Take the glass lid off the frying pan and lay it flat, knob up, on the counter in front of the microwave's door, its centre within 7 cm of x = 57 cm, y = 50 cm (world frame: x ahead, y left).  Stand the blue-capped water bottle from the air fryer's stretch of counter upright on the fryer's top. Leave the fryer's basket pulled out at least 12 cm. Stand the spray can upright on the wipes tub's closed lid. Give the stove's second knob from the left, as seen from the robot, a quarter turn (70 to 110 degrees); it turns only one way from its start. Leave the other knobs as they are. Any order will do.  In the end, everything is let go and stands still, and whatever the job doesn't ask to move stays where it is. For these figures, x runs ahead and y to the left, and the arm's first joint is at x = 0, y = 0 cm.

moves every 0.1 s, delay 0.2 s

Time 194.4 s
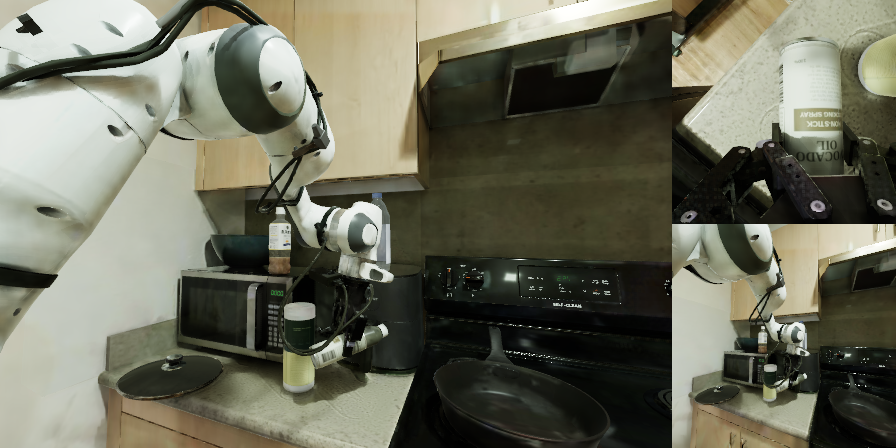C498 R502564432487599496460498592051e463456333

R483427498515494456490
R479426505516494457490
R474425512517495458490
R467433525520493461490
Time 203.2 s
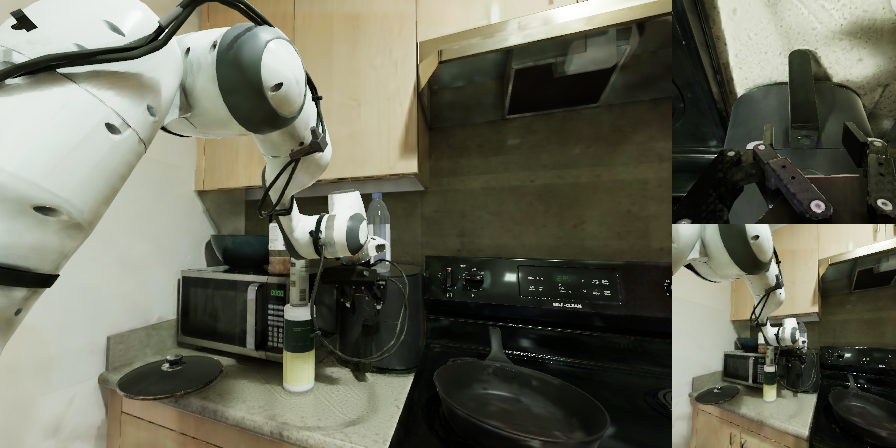C498 R520552461518591537408503539063e465457334

R502499500
hold
hold
hold
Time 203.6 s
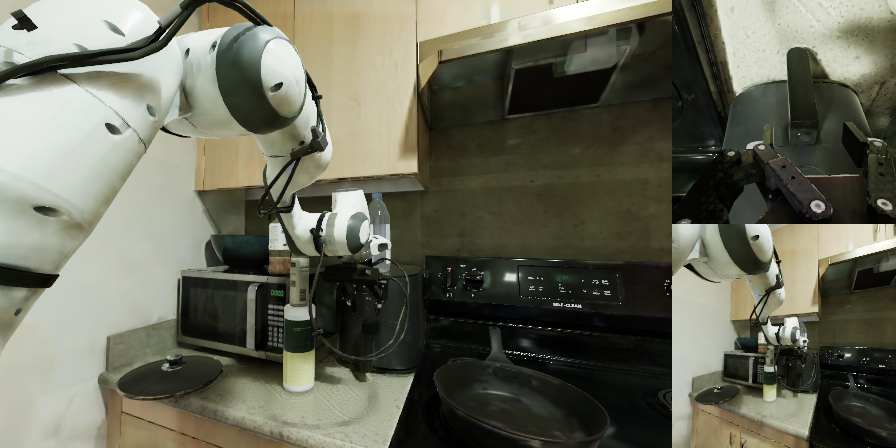C498 R520552461517591538408501539063e465457334

hold
hold
hold
hold
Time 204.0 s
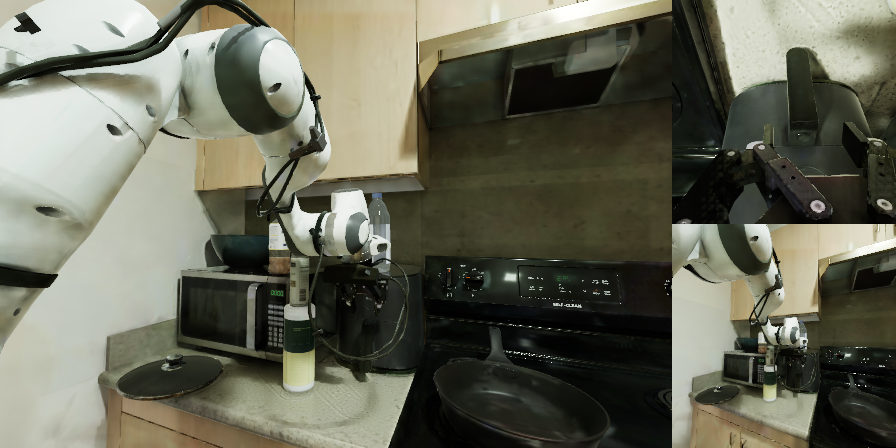C498 R520552461517591538408501539063e464457335

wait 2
R501509506
R501519512500501500500
R505534519
R508546524
R510545525
R512539523502502498500
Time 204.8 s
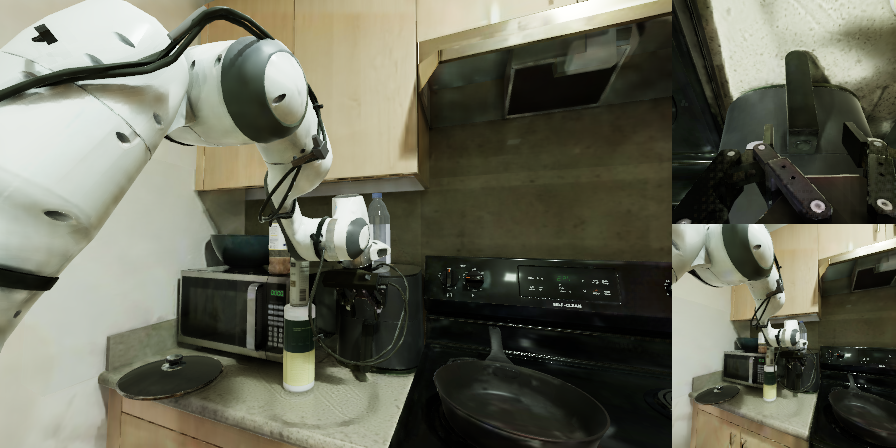C498 R520557463516592536408501538063e465460338

R510524518503502498500
R508510513503502498500
R506501509503502498500
R504497506502502498500
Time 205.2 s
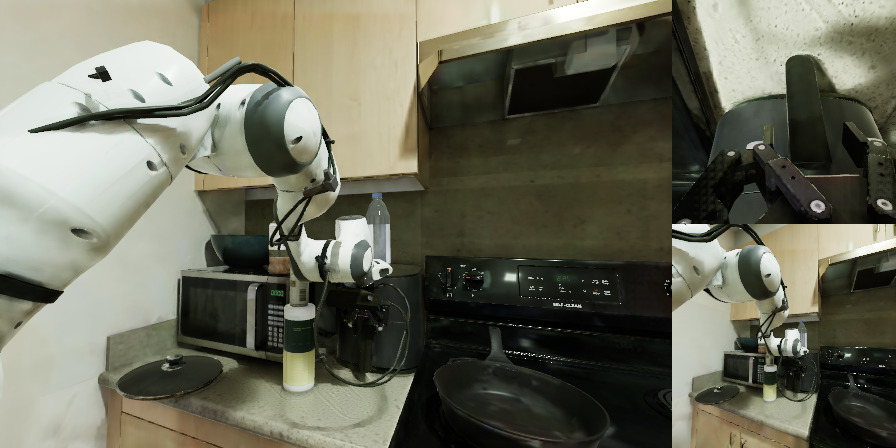C498 R522569468515592536408500538063e469467344

R503498505502501498460
R503499503501501498460
R502501503501501499460
R501501502501501499460
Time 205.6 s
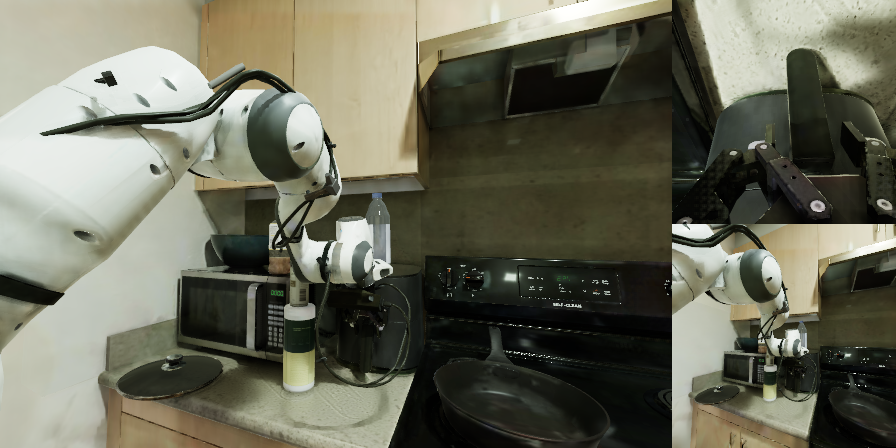C498 R522568469516592537408501538056e469468344

R501501502501501500460
R503501500501501500467
R504499498501500500466
R504499498501500500466
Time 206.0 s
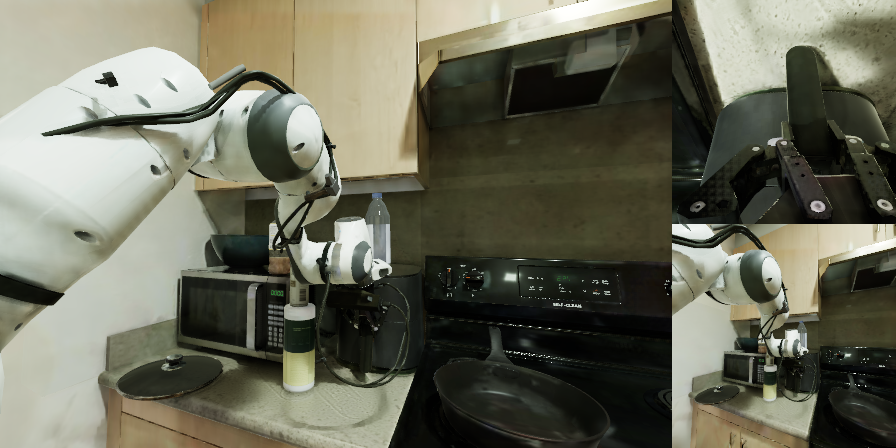C498 R522568469517591537408501539034e469468345

R504499498
R504499498
R504499498
R504499498
R500499491
R497499484
R492499471
R486499458
R481500445
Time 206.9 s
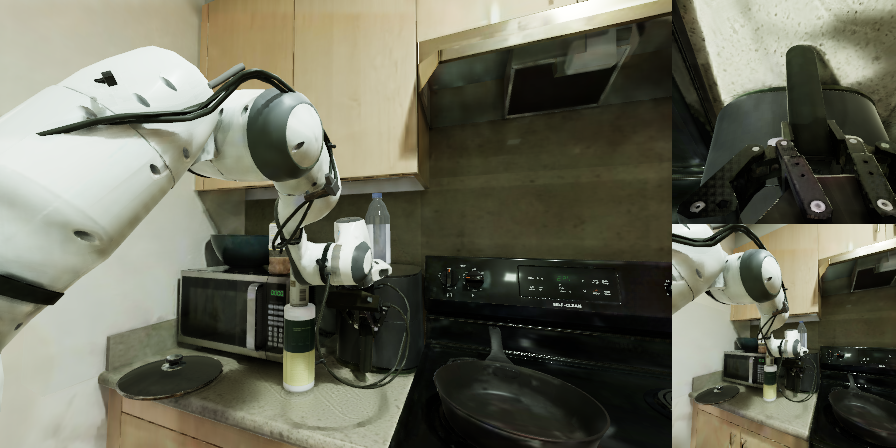C498 R522568469518590539408501539034e469467344

R477500436497501501490
R475500431496501501490
R474500429496501501490
R474500428496501501490
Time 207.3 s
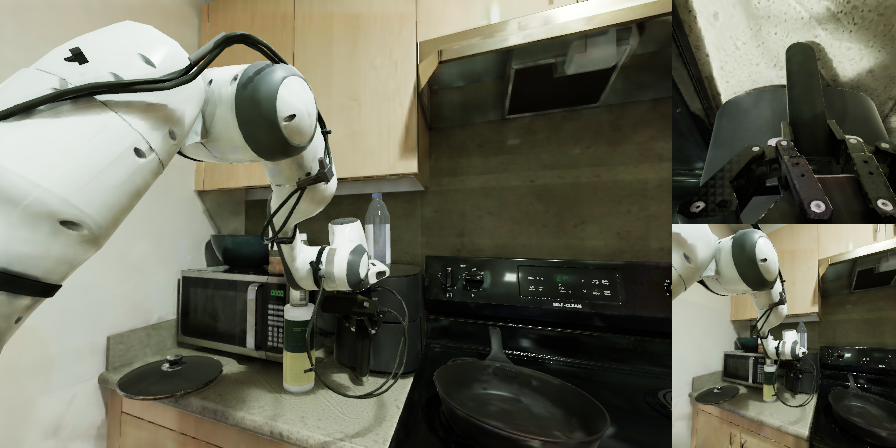C498 R519568462518589541408501539034e467462339

R473500428496501501490
R476500436496501501490
R480500443495501501490
R485500456496501502490
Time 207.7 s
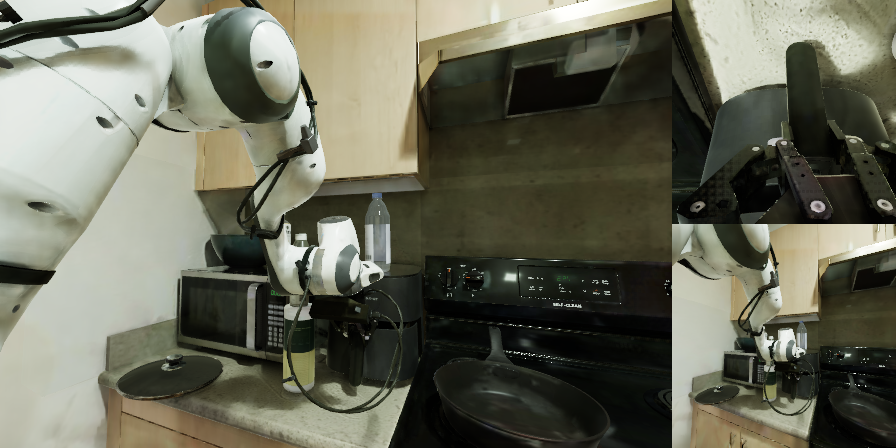C498 R514568449519589541408501539034e463455332

R489500466496501502490
R493500473496500502490
R494500478497500501490
R495500480497500501490
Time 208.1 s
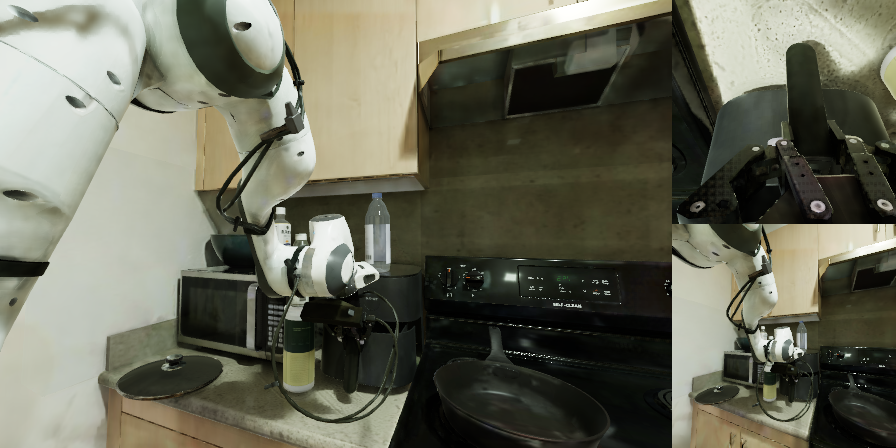C498 R510568442519590540408501539034e460451328

R496500481497500501490
R496500483497500501490
R498499487
R500499491
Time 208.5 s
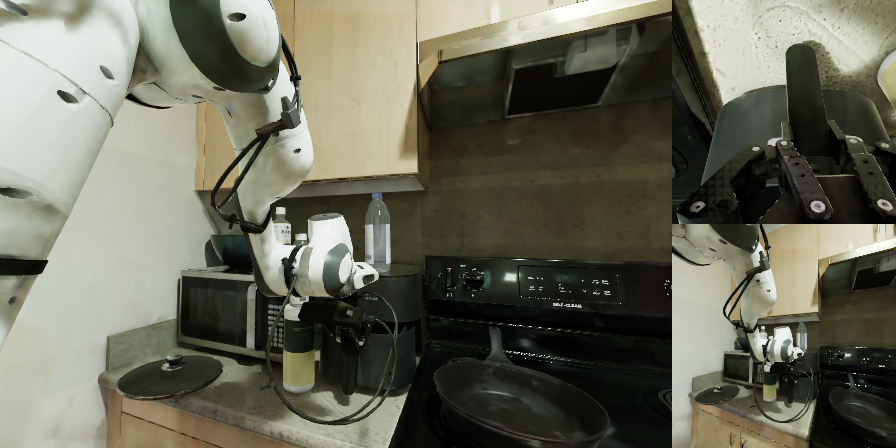C498 R509568439518590540408501539034e459450326

R502499495
R503499498
R504499500
R504499501
